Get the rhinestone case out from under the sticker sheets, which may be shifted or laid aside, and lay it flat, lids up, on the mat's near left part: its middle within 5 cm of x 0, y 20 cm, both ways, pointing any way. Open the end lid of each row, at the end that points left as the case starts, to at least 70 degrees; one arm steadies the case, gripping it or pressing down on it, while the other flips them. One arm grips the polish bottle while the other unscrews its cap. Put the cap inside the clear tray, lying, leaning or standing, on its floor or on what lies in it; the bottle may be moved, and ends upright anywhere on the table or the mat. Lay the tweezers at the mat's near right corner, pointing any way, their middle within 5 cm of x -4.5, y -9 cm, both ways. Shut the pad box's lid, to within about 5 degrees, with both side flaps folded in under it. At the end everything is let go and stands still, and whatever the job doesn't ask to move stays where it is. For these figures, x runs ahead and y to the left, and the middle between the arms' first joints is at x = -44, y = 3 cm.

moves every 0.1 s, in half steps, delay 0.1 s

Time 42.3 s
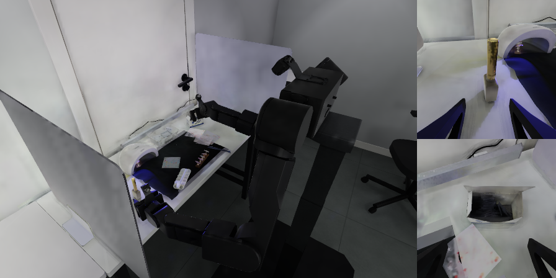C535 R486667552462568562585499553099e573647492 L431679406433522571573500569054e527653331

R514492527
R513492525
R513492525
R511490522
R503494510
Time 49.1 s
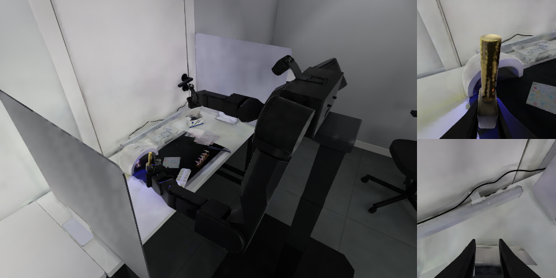C535 R474661574462567563586500551029e558627505 L436666439443511582582515555020e519656347

R525532494 L529488560501514514490
R523528491 L525492554500512510490
R523532488 L524492557501512512490
R522526489 L526494560501512514490
R519520491 L525496554500510510490
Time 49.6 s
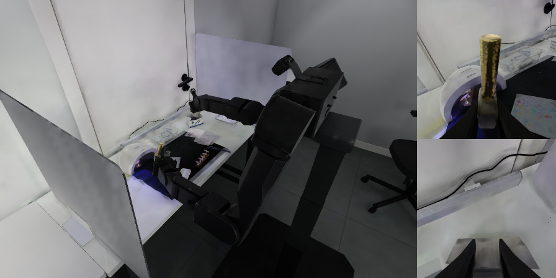C535 R477667572463568563586500551029e561631503 L443664454452505587585525546020e516657353

R516524491 L527494557501512512490
R514526492 L526494560501514514490
R513526491 L523494555500512510490
R512526489 L524496557500508507490
R507524490 L525500554501504504490
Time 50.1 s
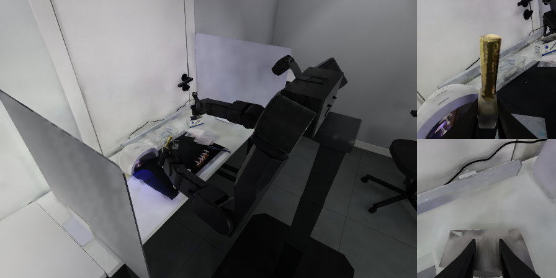C535 R480672570464568564586499550029e563634501 L450663469461500592586536537020e513657362

R506522491 L526502553501504502490
R506518491 L516500533
R507520492 L508500521
R507520492 L507502520
R507520492 L512500526
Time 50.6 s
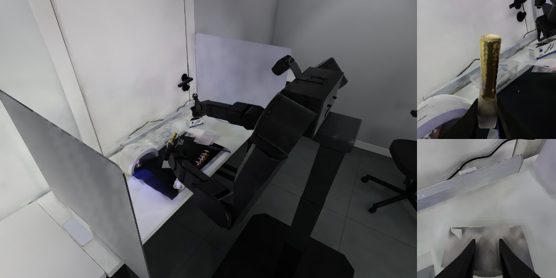C535 R480673569463567564586500550029e563635501 L454664478462499593586536536020e513657368

R509522491 L513500525
R509524491 L506500518
R509524491 L502500513
R510522493 L505500514
R510522493 L506498515
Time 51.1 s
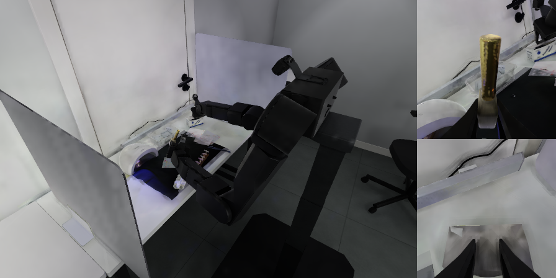C535 R480674569463567564586500550029e563635500 L457664483463499593586536535020e514657372

R510522493 L506500515
R508520494 L501500509
R508518494
R508518494
R508518494
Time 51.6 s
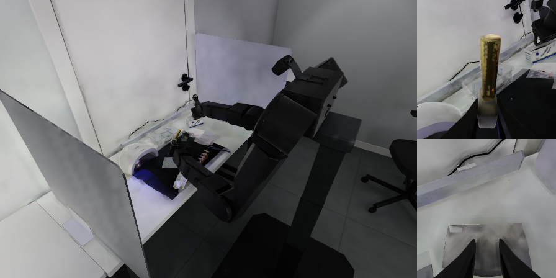C535 R480675569463567564586500550029e564636500 L458664485463499593587536535020e514657374

R508518494
R508518494
R506514495
R506514495
R506514495
R506514495
R505490496
R502468499
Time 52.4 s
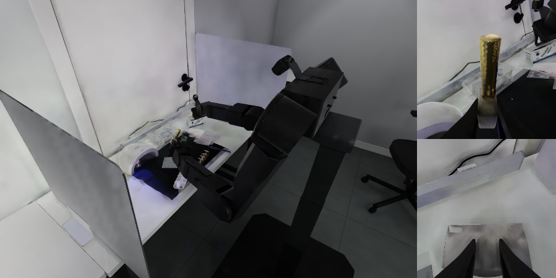C535 R480675568463568564586500550029e564636500 L458664485463499593586536535020e514657374

R499434491
R493400488507498502500
R483386460507490502500
R479384441502484503500
R481404437504482505500
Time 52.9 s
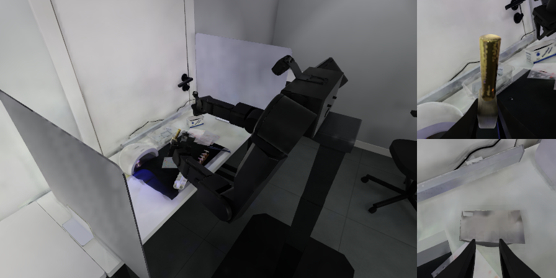C535 R482666559465575556585501552029e566639498 L458664485463499593586536535020e514657374

R485426439502484503500
R488438437498486501500
R484446462505490504500
R481444460504488505500
R487448445497486500500
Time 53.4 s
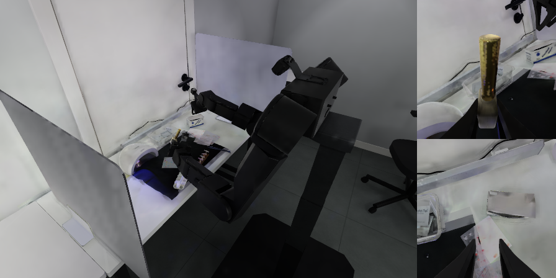C535 R481657545461580546580504560029e568642495 L458664485463499593586536535020e514657374

R485442432498484501500
R483450456504490505500
R483450456504490505500
R492452444500488500500e494492509
R486444431498484501500e493490508
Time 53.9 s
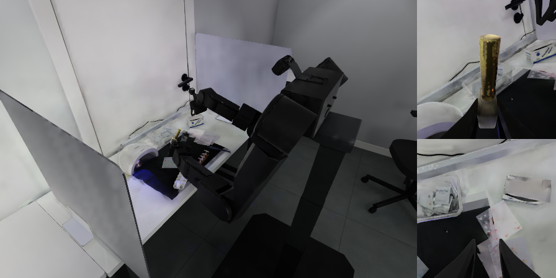C535 R481652531460584536574507567029e568643494 L458664485463499593586536535020e514657374

R487454458502486503500
R490454465501490504500
R492454444496486501500
R486446426495484504500
R499444488520488500500
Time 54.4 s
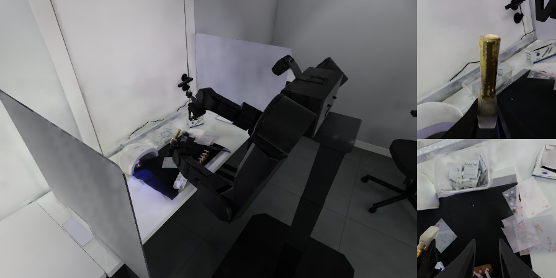C535 R479650508459590515566518573029e567638499 L458664485463499593586536535020e514657374

R501438504521490502500
R495456449498488501500e481428549
R493454426499480498500e471416548
R494444482510488503500
R490458483505490504500
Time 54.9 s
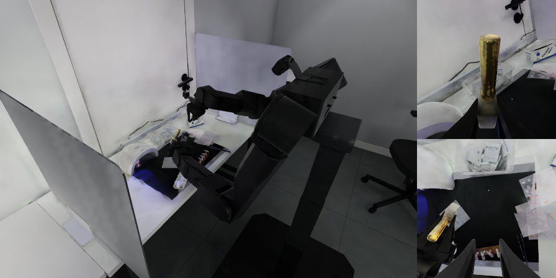C535 R478642500459590513560516578029e564622514 L458664485463499593586536535020e514657374

R490476455498490501500e474462509
R485476439497486500500e465458503
R480462463505488504500
R472472468505494506500
R472490471506496505500
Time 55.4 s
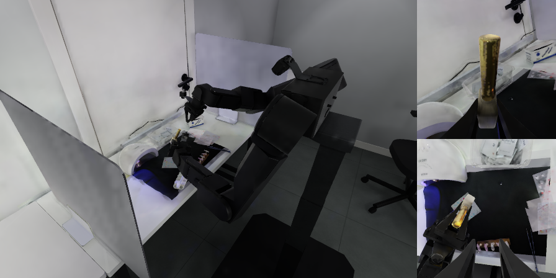C535 R477640491460592506556519580029e559616515 L458664485463499593586536535020e514657374

R472496471507496502500e468464496
R477496482507498502500e471456504
R479484498512498503500
R482484496505498504500
R483490487
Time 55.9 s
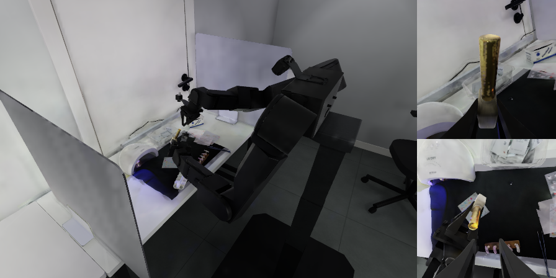C535 R472642486460591506555519581029e554612513 L458664485463499593586536535020e514657374

R485490489e481462504
R484490492507498502500e479456505
R484480505512498503500
R486480508508500504500
R491486501505500504500
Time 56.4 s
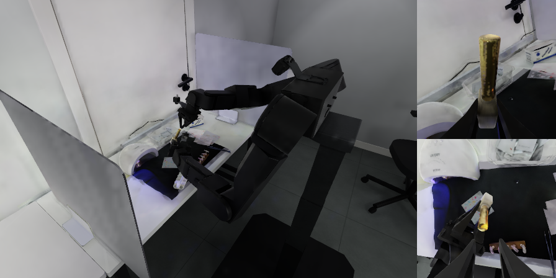C535 R470643482460592505555519581029e551609513 L458664485463499593586536535020e514657374

R492484503506498505500
R492484503508498504500
R494484505505498504500
R492484503505498504500
R494484505505500504500
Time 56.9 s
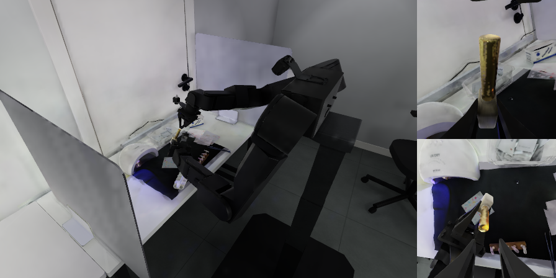C535 R470643482460592506555519581029e551609512 L458664485463499593586536535020e514657374

R495488504
R499494498
hold
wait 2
R490512497
R484526495
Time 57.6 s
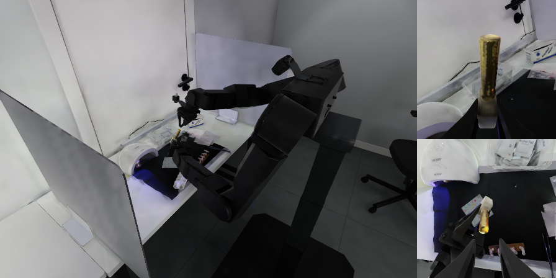C535 R469642483459591508555518582029e550608512 L458664485463499593586536535020e514657374

R489528495
R497534502496502495500
R496532508e502504499
R495530506496504498500e499502498
R499520506
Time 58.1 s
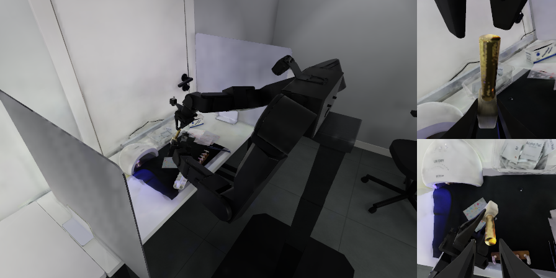C535 R465646482457590508553518583029e549609510 L458664485463499593586536535020e514657374

R501520502
R498522501
R498524501
R500528500496502495500
R502528499494502495500
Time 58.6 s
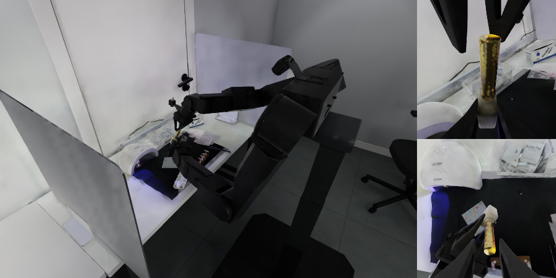C535 R463648483457590510553517583029e549610510 L458664485463499593586536535020e514657374

R503522498495502496500
R504516499495502496500
R504512499
R504510499
R504510499
R504510499
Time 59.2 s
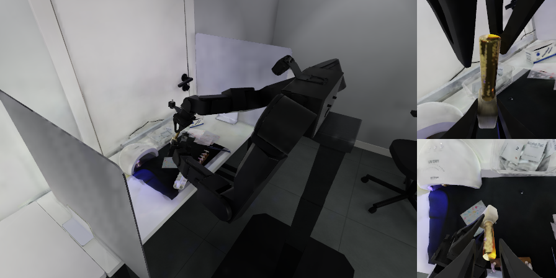C535 R463650483457590509553517583029e549611509 L458664485463499593586536535020e514657374

R504508499
R503506500
hold
hold
hold
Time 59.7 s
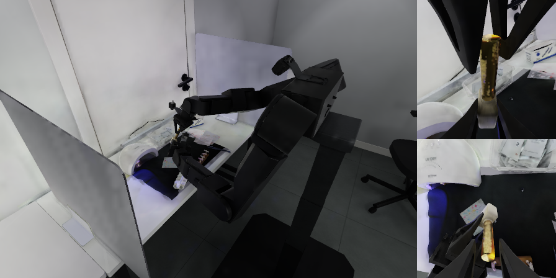C535 R464651483458591508554518582029e549611509 L458664485463499593586536535020e514657374

hold
R500500500500500500471
R500500500500500500471
R500500500500500500485
R500500500500500500486
R500500500500500500486
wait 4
R500500500509484499490
R500500500516466498490
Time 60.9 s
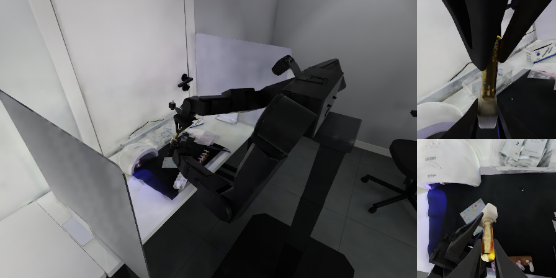C535 R463651483458590507551517584015e549610510 L457664485462499592586536536020e514657374

R504500505526448496490 L504500502
R505496504532436494490 L504498502
R505494504535434494490 L504498502
R505494504536434496490 L504498502
R505494506536434496490 L504498502
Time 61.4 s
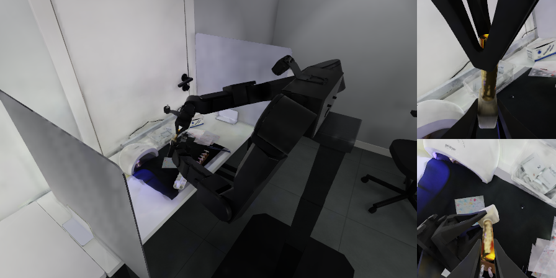C535 R463652483459591506506496600015e550602515 L457665484462500592586536536020e514657373

R504498505535432494490 L501498502
R504498505534432495490
R504498505534434495490
R504498505534434495490
R502500506535434497490e489458498
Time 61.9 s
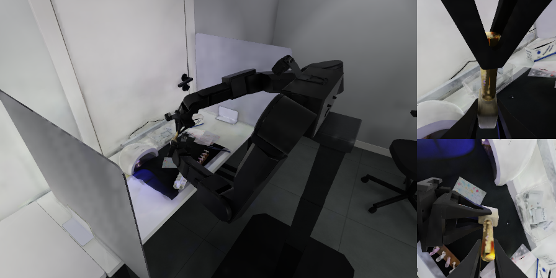C535 R464651483459591506442469575015e549588518 L457665485462500593586536535020e514657373

R502502506535434497490e485460493
R498500504534438495490
R498500504531446495490
R497498500525456497490
R501494502516478498490
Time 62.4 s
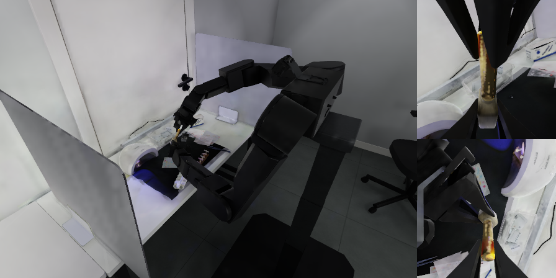C535 R464651483458591506414459530015e546579517 L457665485462500593586536535020e514657373

R506486501507494500490
R510476497 L498504501
R514464499 L496512501
R518462497 L493518500
R517466500 L491520501
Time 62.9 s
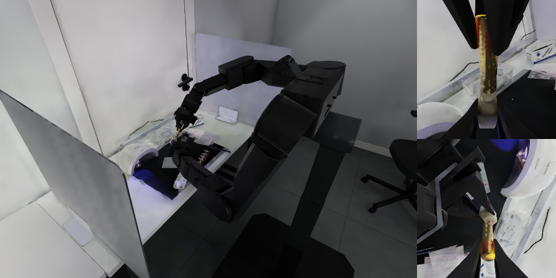C535 R466647482459591509412458523015e545575517 L457665485463498593586536535020e514657374

R516470501 L491516501
R510478503e513498511 L492510503
R508482504e513500511 L494510502
R508482504 L495510504
R511484505 L497516502
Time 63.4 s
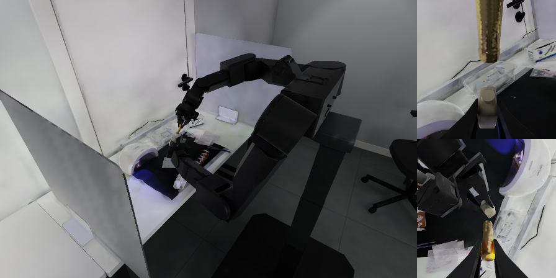C535 R467642481459591508412458522015e547573518 L456666485462498593586536536020e513657374

R512482503 L498516501
R512480503 L496514501
R510484503 L496510501
R505486506 L497508502
R503490510 L498506501
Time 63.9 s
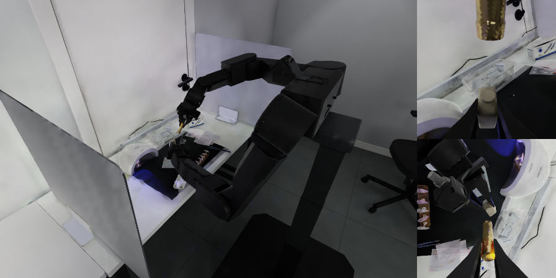C535 R469641480459591507412458522015e548573519 L456668485462498593586536536020e513657375

R503490510 L498506501
R504490512 L498506501
R503490510 L498506501
R501492512 L499506498
R500496507 L499504498
hold
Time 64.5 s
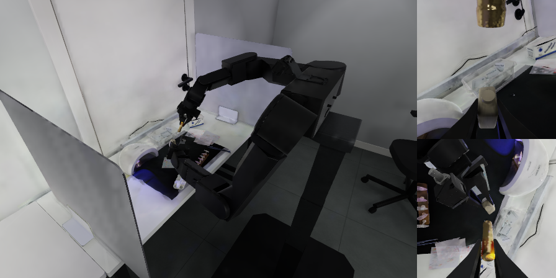C535 R469640481458591508412458522015e549572520 L455668485463499593586536535020e513657375

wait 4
R491508514494514505490
R482514530488526511490
R484524536484532512490 L487492472
R487536537484532509490 L475484449
R492528526489520505490 L471482447
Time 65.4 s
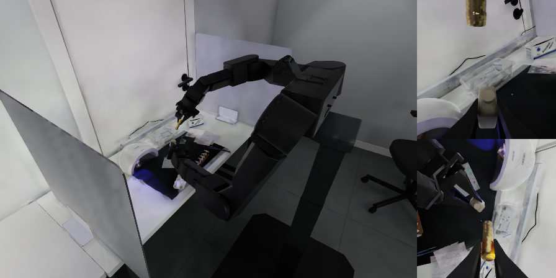C535 R466640486452587508421453540015e551575522 L456668485464499593587535534020e513657374

R487520527489520508490 L462484431498494501490
R480520534487528512490 L468488429501494494490
R488524531492522506490 L475490439500494497490
R492530530492522506490 L469496434498488494490
R482522533488528511490 L471496430502486489490
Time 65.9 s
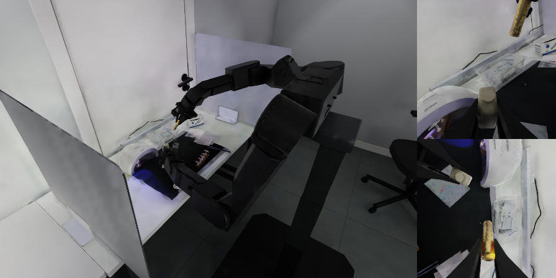C535 R462643492447584509434452558015e554583524 L448666472460501592587532538020e512656365

R490524530490522507490 L478496439501488492490
R491528531490522507490 L474500434499488491490
R483524535488528511490 L473494428502486489490
R490526530492522506490 L474494437500488493490
R490528530492522506490e506544495 L474498434499488491490
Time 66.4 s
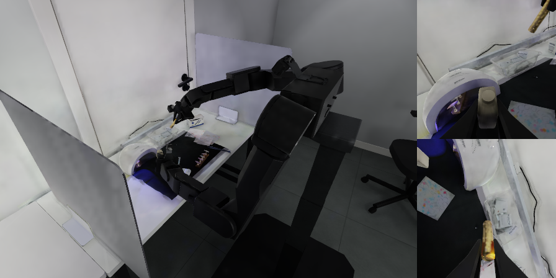C535 R458646498441580512453454575015e556589524 L443666458451506587585522547020e516657358

R484524532488526511490e506548491 L474496430501488487490
R488526521488522507490 L477494438501488494490
R487528519489520505490 L473498433500488493490
R480522524487526509490 L474498430501486487490
R483524515490520507490 L476496436500488493490
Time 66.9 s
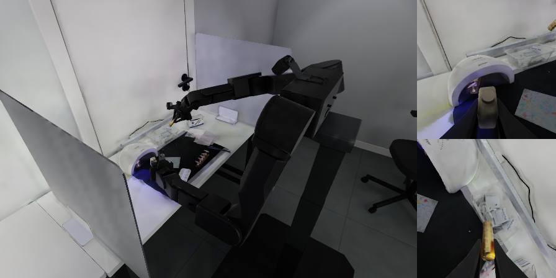C535 R455648509437575520477458588015e558597523 L437667444443512581582511556020e519657351

R482530503488518507490 L476496433500488493490
R478528507485524511490 L474496430501486487490
R484526505488520507490 L477494438500488493490
R486532505486520505490 L474498434498488494490
R480530510484524509490 L474502430501486487490
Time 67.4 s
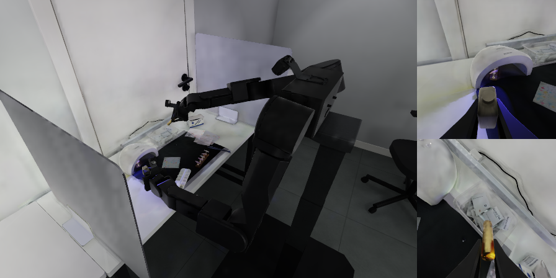C535 R452652514435572525497465594015e557603520 L432668432437518575577503564020e521657346

R482530503488518507490 L477502438499488491490
R484538502488518507490 L477514445498492497490
R479544513486522508490 L479526454
R476562515490514503490 L476548450
R476570515495506496490 L476558453495496496490
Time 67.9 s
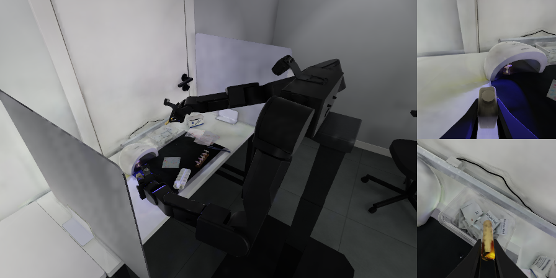C535 R447656520433568529514474595015e555607517 L427671423434519572574499568020e522656343

R487558512496504495490 L484542467495496496490
R491550509498504497490 L490528480
R491548504 L491516484
R490550497 L491514484
R492544493 L489512485
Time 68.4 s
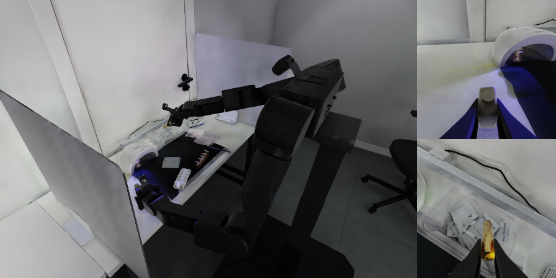C535 R444665525433568530516474595015e550608511 L425680418433522571572498569020e521655341

R494538492 L489506488
R497530490 L490502490
R498528487 L493502490
R497528482 L493504490
R497532480 L493506490
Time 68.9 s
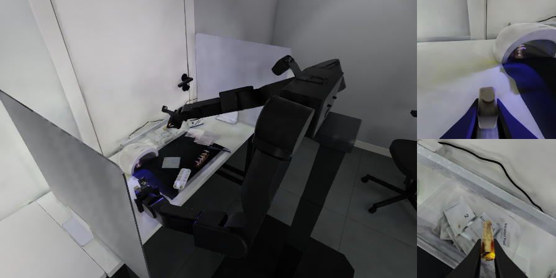C535 R443669527433568530517474595015e547608509 L425682417433522571572498569020e520655342

R499534478 L493506490
R499534478 L494506492
R500528480 L496506491
R499522478 L496506491
R499518478 L497506490
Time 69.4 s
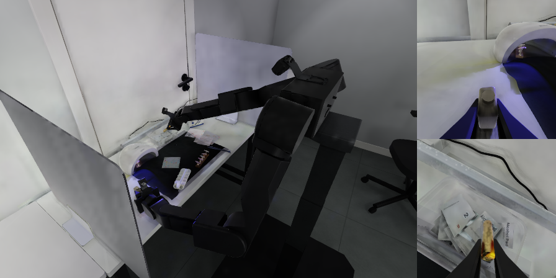C535 R443672527434568530517474595015e546609507 L425683418432521571572499569020e519655342

R499518478 L497506490
R499518478 L497506490
R499518478 L497506490
R499514481 L497504490
R500508490 L499504491
L499502496
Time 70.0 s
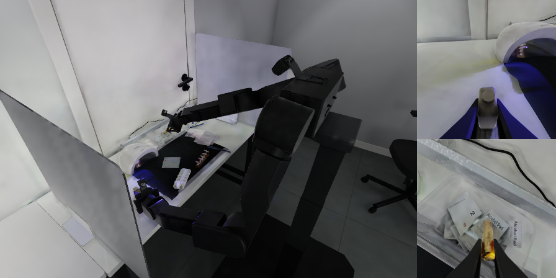C535 R442674524434569529516475596015e545610506 L424683417432521571572499569020e519654341

hold
hold
R500502500502500499516 L500502497500500500532
R500502500500500500516 L499500498500500500532
R499500498500500500513 L499500498500500500527
L498494501501500502507
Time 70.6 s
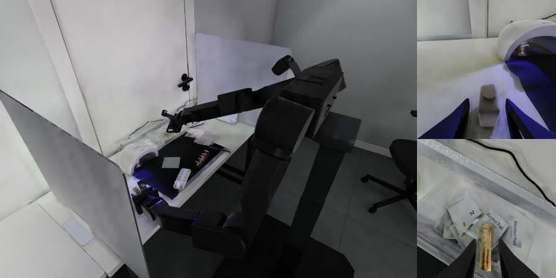C535 R443674525434569529516475596029e545610505 L424684416432522570572499569050e519654341

L500494503
L501496502
L501496502
hold
hold
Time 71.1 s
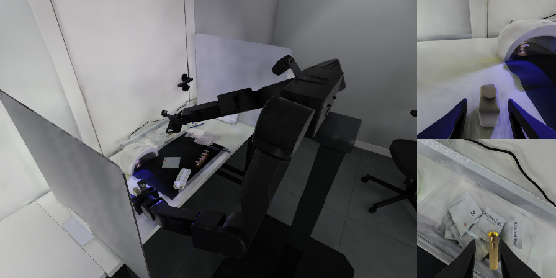C535 R442674524434569529516475596029e546610506 L424684416432522570572499569050e520654340

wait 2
R512482493 L515496484
R526464488 L532492466
R531452482500494503500 L546480451
R540452498 L545466447
R548458497 L535440460
R549464489 L529428469
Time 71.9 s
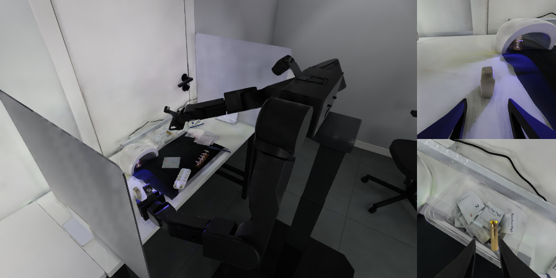C535 R450666520435570529517476596029e554611514 L433680406433524570572499570050e528653332

R549472489 L524428475
R536478496 L517448483
R534480500 L509474491
R536482501 L503488498
R538486504 L500494497
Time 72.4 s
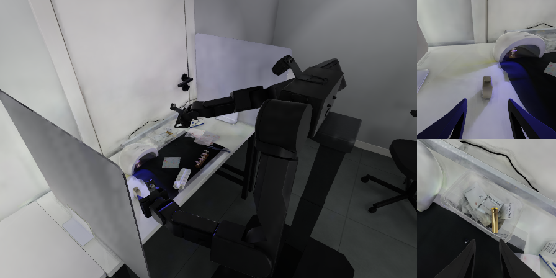C535 R457661516434570528516477596029e562612519 L437671403433522571572500569050e533652327

R533488508 L500496497
R526490508 L500496497
R523490508e524508510 L500496497
R523492511e524510510
R523492511
